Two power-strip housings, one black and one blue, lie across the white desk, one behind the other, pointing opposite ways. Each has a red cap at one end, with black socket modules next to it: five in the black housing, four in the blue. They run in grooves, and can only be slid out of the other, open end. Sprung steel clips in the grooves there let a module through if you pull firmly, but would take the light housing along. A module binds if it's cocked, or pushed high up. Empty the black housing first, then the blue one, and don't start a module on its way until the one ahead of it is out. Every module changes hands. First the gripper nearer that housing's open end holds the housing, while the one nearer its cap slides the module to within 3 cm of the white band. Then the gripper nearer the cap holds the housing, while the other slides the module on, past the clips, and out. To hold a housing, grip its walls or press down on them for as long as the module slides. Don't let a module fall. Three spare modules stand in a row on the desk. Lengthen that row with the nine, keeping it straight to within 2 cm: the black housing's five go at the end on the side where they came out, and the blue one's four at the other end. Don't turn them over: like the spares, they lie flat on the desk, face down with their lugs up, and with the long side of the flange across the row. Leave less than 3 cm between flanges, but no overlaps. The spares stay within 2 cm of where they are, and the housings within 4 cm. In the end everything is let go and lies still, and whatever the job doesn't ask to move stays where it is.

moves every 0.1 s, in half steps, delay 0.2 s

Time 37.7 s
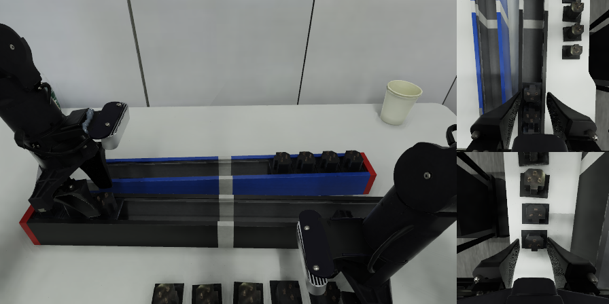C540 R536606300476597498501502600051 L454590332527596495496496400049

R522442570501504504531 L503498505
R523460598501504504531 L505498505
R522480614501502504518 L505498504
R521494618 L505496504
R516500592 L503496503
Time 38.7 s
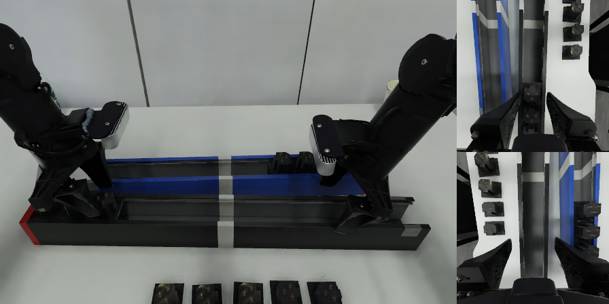C540 R541594328472596500504501600081 L454590332527596495496496400049

R504498501 L503498503
L503498505
R504498501 L503498503
R504500501
R504498501
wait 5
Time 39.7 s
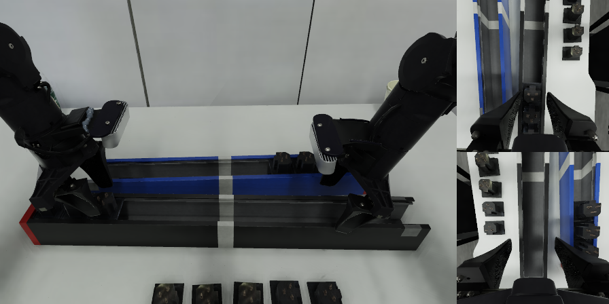C540 R542594328472596499504502600081 L454590332527596496497497400049

hold
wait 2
R502512501 L500506500
R502522501 L501512502
R504538501 L503520503
R504550499 L503526503
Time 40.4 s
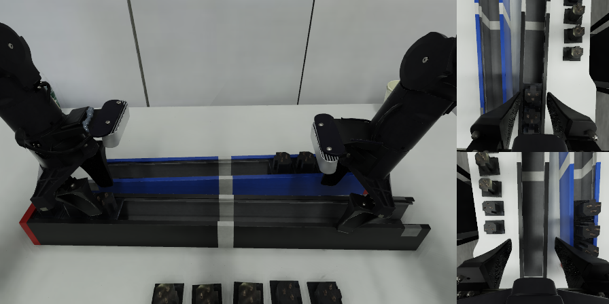C540 R542595328472596499503502600081 L454590332528596496497497400049

R502546501 L502528501
R501536502 L502526501
R499522502501504502469 L501518498498504501473
R499512502501504502469 L501514498498504501473
R500506500502502501482 L501512498496504501486
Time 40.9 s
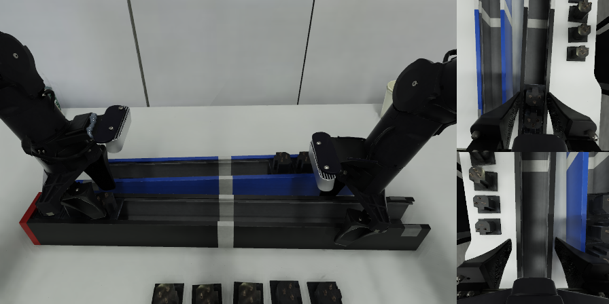C540 R543602328472596498503503600076 L454593333528596498499498400042

R501506498500502500490 L501510498498504501490
R501506498500502500490 L501510498498504501490
R501506498500502500490 L500510500498504501490
R501502498 L513510497
R501498498 L523510498
L554510498
R500496500 L580510497
L602508497
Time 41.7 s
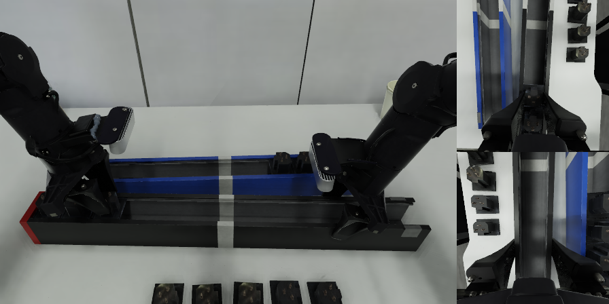C540 R543602328471596498503503600062 L457593333528596497498498400032

L613508498
L615508498
L614508500
L608510501
L602510499
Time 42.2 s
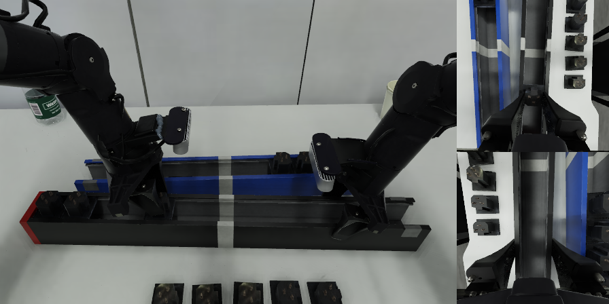C540 R543602328471596498503503600062 L478593332528596496497497400032

L589508500
L577510498
L554510498
L537510500
L516510500499502504540
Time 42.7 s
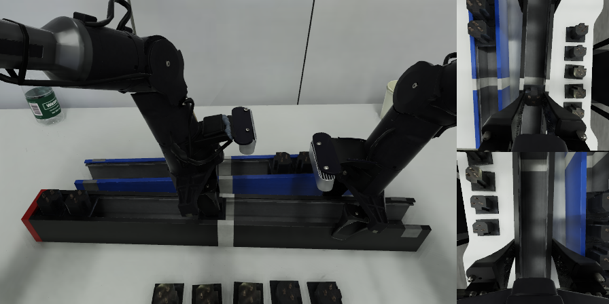C540 R543602329471596498504503600062 L497593333528596497498497400032

L506510500499502504540
R498498499502500501521 L500510500499502504538
R500498500502500501521 L500504500499502504518
R500488500500500500514 L490500499501502504506
R499480498 L479500500
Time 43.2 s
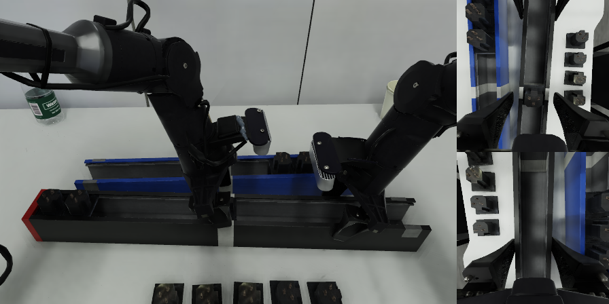C540 R543602329471596499504503600073 L500593333528596496498497400078

R488466497499498498500 L448500500
R480454499 L421500501
R451456499499498496500 L387498504
R426462496497498495500 L369498508
R399478497497498495500 L359498507
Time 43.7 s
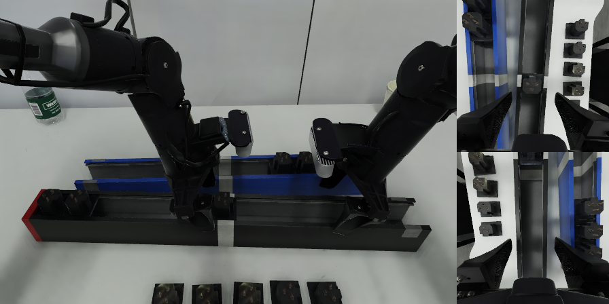C540 R541596329472596500506501600081 L492593332526596496499496400081

R385492495496498493500 L355498506
R377506495496500493467 L358498504502506499500
R377514495494500492467 L358498502502506499500
R387514496496500493480 L378500499500506500500
R399514497495500495500 L396500494498506499500
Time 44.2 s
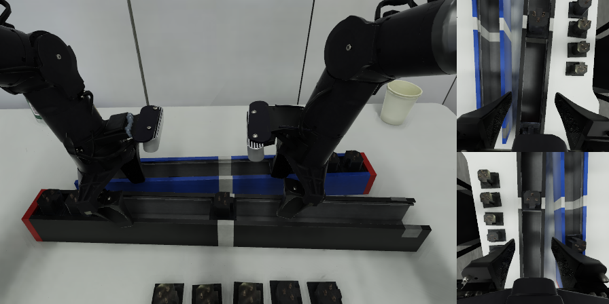C540 R519590330474597501505500600060 L462593333527596497499497400081

R428514497495500495500 L430500491498506499500
R451514499497498495500 L455500490496506499500
R476514497 L480500490496506499500
R490514497 L492500492496506499500
R499514498 L498500491
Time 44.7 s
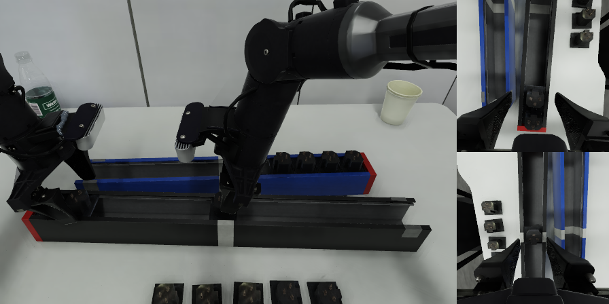C540 R501590330475597500505501600049 L444592334527596498499499400081

R501514498 L500500492
R501514498 L502500492
R501514498 L502500492
R501514498 L502500492
R501514498 L502500492
R501512498 L502500492
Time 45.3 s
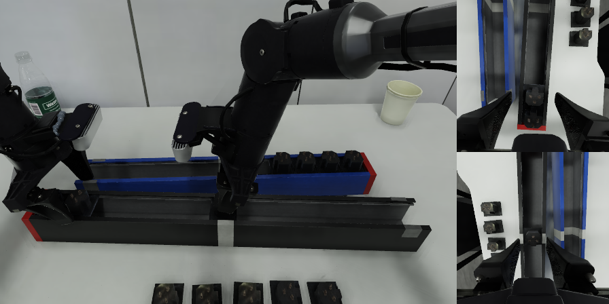C540 R501591330476597500506501600049 L444592334528596498498498400081

R499506498 L502500494
hold
hold
hold
hold
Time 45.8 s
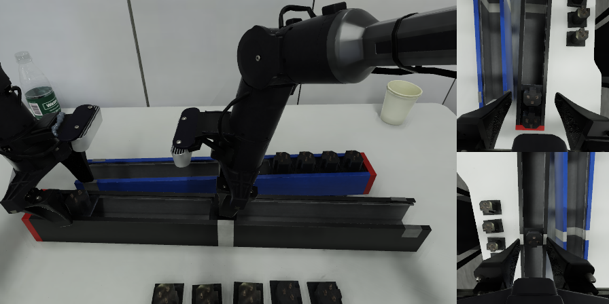C540 R501592330477597499505502600049 L444592333528596496497497400081

hold
R498504501 L499510504
R496510501500502500500 L500520506
R493518502 L502536507
R493524502 L502550509502502501500
R495522503 L500548506
R495518503501504502500 L499542504
R498512501501504502472 L499526504501500502470
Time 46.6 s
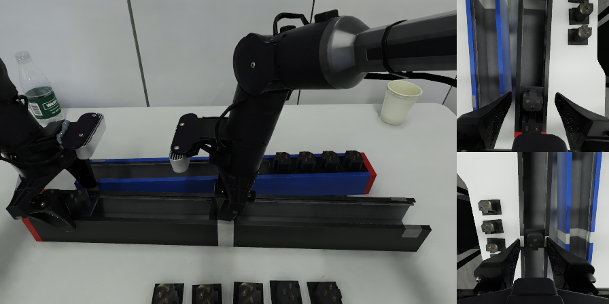C540 R500595329478598498505503600049 L444597333528596495496496400081

R499508502499502502472 L499516502499500502470
R499506502500502500485 L499510502500500500483
R499506502500502500490 L499510502500500500491
R498506501500502500490 L498510501499500502490
R498506501500502500490 L499510502499500502490
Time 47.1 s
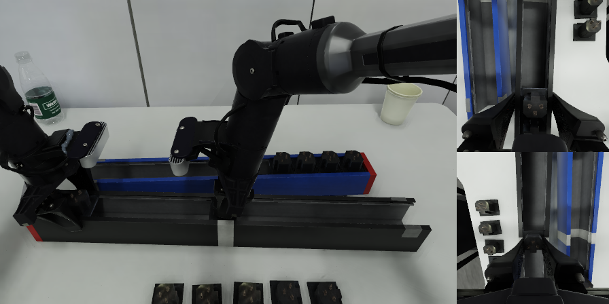C540 R500596329478598499505503600032 L444600334528596496495497400062

R510506501 L499506502
R521506500 L498502499
R550506499
R578506497 L498500499
R611506497
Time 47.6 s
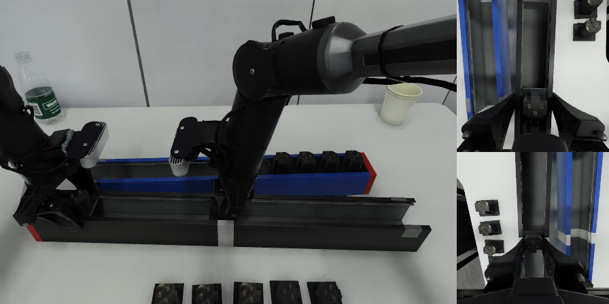C540 R501596329478597499505502600032 L444600334528596496495497400062

R628506496
R638504497 L497500497
R642504496 L497500497500498500490
R642504496 L497502497
R640504495 L495502496
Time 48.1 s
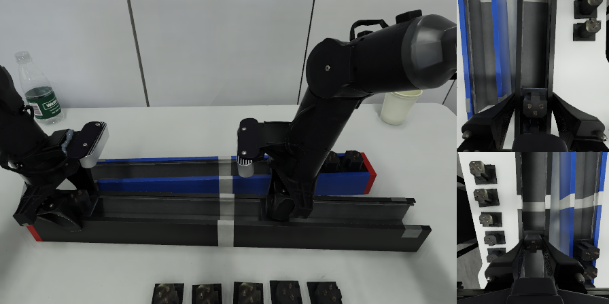C540 R523596329478598498505503600032 L444600334528596496495497400062

R632502497 L497502495
R626502495 L498500493
R616502495 L496502493
R610502493 L496502493
R602500493 L496502493
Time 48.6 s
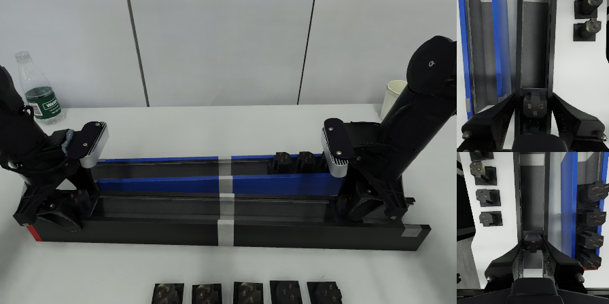C540 R550596329477597499506502600032 L444600334528596496496497400062

R594500491 L496500493
R588502491 L496500491
R584502490 L496502493
R575502490 L495502495
R571502491 L495500495
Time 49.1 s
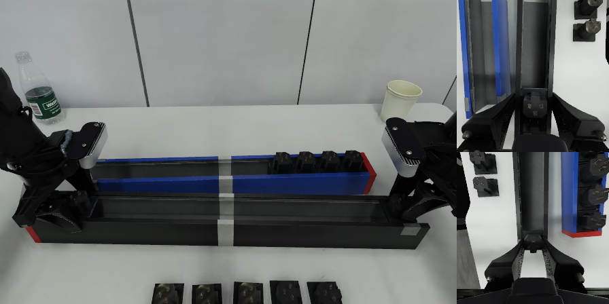C540 R569596329477597500506502600032 L444600333528596496496497400062

R562502494 L495500495
R555502496 L495500495
R542502497 L497502497
R528502495 L497500497
R516502496
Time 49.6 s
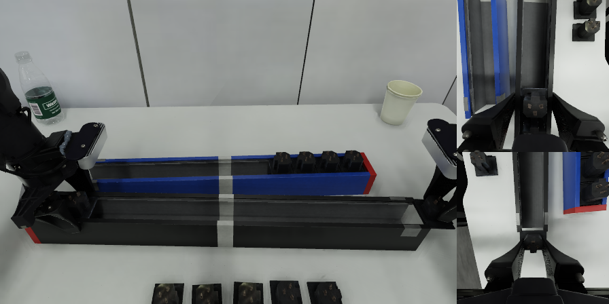C540 R582596328476597500506502600032 L444600333528596496496497400062

R507502496
R505500497 L497502497
R503500497
R505502497
R504502495
R504502495
R504502495
R504502495
R504502495
R503502497
R501502496
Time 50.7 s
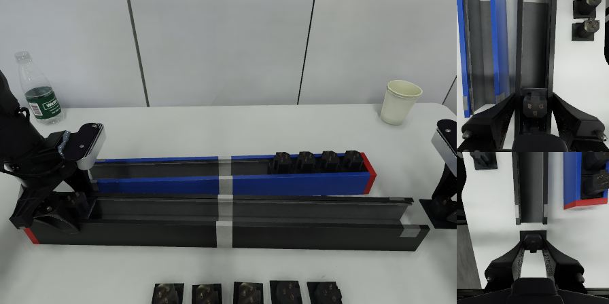C540 R584596328476597500506502600032 L444600333529596496496497400062

hold
hold
R500500477 L500500500499498502516
R500500456 L500500500499498502516
R500500417499502502490 L500500500500498500511
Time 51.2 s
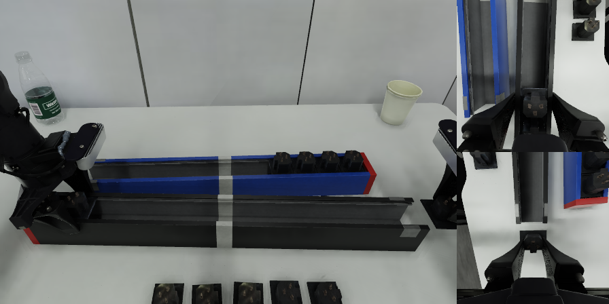C540 R585596328476597500506502600032 L444600333528596496496497400064

R503496393502504501490 L503498503
R474500385504500499490 L503490505
R441504390506496500490 L504484507
R394522427506494500490 L504470507
R359538463506496500490 L504460507
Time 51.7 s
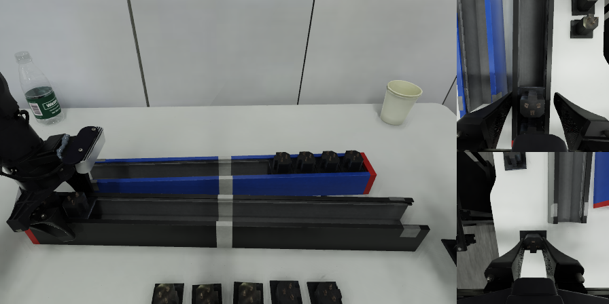C540 R583597308475597496506505600032 L443600332527596495495496400077

R344548492506500500490 L504450509
R345552505508504500490 L504448509
R390548509506506502490 L504456509
R432542506504508501490 L504466509
R471528507504506501490 L502478507
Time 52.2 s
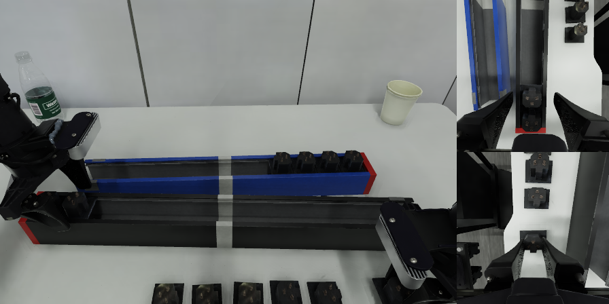C540 R555605299477597496498504600032 L443593332528596495494496400077

R486520505504506501490 L502484507
R493512502 L504488509502496499472
R495506503 L504490509502496499472
R496506499 L504490509502496499484
R497506497 L503490511
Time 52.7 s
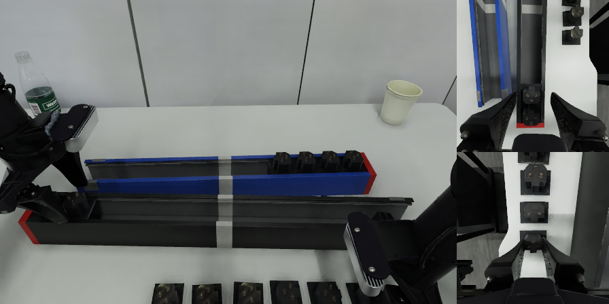C540 R550609300476597498501502600032 L443591331528596495494496400057

R497506497 L504490509
R497506497 L504490509
R497506497 L504490509
R497506497500500500521 L504490509
R499506498500500500521 L504490509
R498506499500502500514 L504492509
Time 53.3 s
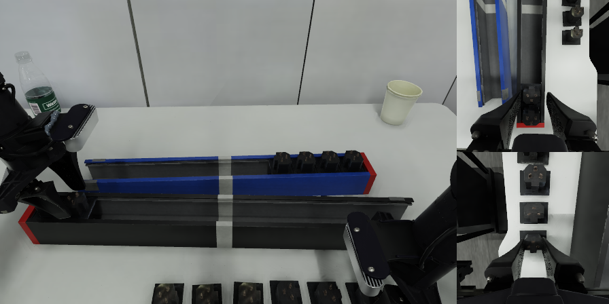C540 R550609300476597498501502600035 L443591332528596495494496400048

R498502501 L503494505
hold
hold
hold
R495490503
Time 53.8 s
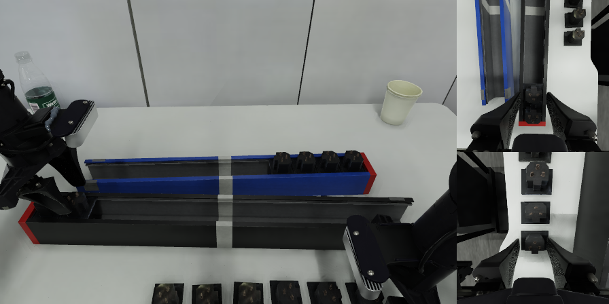C540 R550610299476597498501503600051 L443590333528596496496497400048

R495480503
R489456503
R486432505
R482420520501500502500
R483420533501500504500
R481440567500502506531
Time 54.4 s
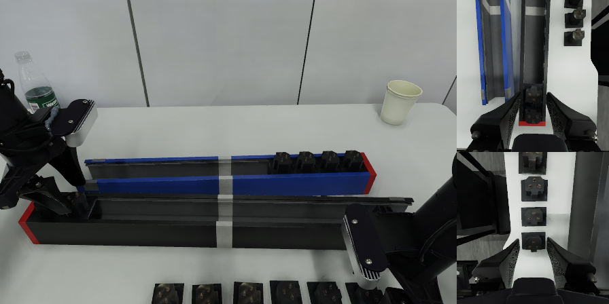C540 R548604300476597499503502600051 L443590333528596496496497400048

R482456597500502506531
R485478616499502504518
R485490620499502504500
R489496594
R493496569
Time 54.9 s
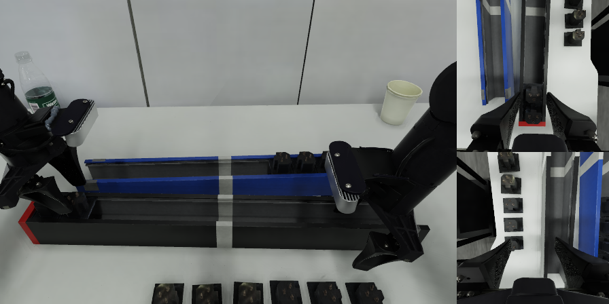C540 R543595317472596500504502600081 L443590333528596496496497400048

R497496534
R500496515
R503494505
R503494503
R503494505
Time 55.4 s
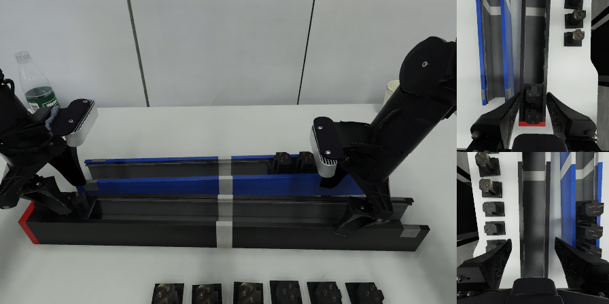C540 R541595328471596499504502600081 L443590333528596496496497400048

R503494505
R503494505
R503494503
R503494503
R503496503
R503496503
R503496503
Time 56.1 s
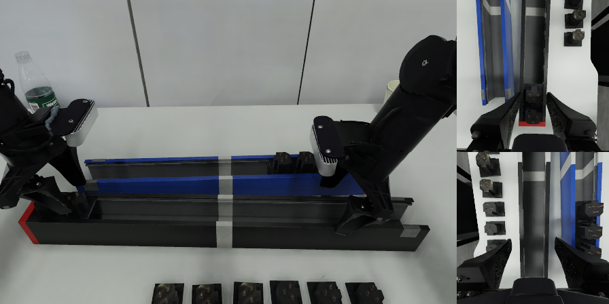C540 R542595328471596499504502600081 L443590333528596496496497400048

R503496503
R501496502
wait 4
R502510501 L499506502
R502520501 L499512502
R502538501 L501520502
R502550501 L501528502
R501546502 L499530502
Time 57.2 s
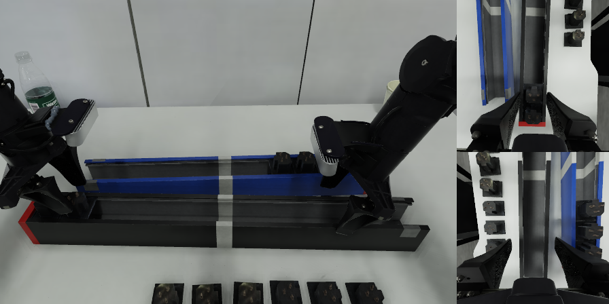C540 R542596328471596498503503600081 L444590333528596496496497400048

R501536502502504501500 L498530499
R501520502502504501469 L498524499499500502473
R501512502502504501469 L499518498499502502473
R499506502502502501482 L499516498498502501486
R500506500500502500490 L498516499498502501491
